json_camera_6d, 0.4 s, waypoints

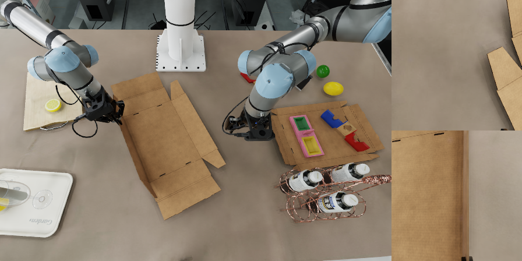R -314 -34 797, 22 56 80, -88 46 -9, 4. L 176 6 744, -6 43 90, -100 2 -7, 87. Camera 799, 5 -43 -90
{"right": {"position": [-0.314, -0.034, 0.797], "rotation": [0.419, 0.684, -0.597, -0.882, 0.464, -0.088], "gripper": 0.004}, "left": {"position": [0.176, 0.006, 0.744], "rotation": [0.047, 0.902, -0.429, -0.997, 0.017, -0.071], "gripper": 0.087}}

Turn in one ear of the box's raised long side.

{"right": {"position": [-0.266, 0.006, 0.778], "rotation": [0.743, 0.475, -0.472, -0.642, 0.706, -0.300], "gripper": 0.000}, "left": {"position": [0.180, 0.020, 0.749], "rotation": [0.048, 0.900, -0.432, -0.999, 0.054, 0.001], "gripper": 0.087}}
